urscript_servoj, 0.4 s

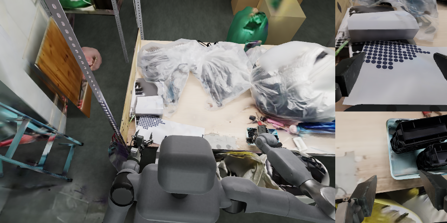R joints -11 -10 -40 116 101 -41 29, 410 -506 128, 43 -19 -88, 2 -97 22, 59. L joints 100 -73 -31 -128 -12 11 0, 416 220 120, 95 -13 -28, -14 -99 -2, 88. Camera -125 46 1282, 52 3 -85, 7 -100 2
servoj([-0.1996, -0.1739, -0.7018, 2.0175, 1.7608, -0.7217, 0.5027]) # right
rq_move(85) # right
servoj([1.7417, -1.2717, -0.5442, -2.2269, -0.2015, 0.1909, -0.0012]) # left
rq_move(0) # left

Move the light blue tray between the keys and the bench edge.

servoj([-0.3584, -0.1957, -0.5383, 2.0313, 1.7795, -0.7248, 0.4922]) # right
rq_move(82) # right
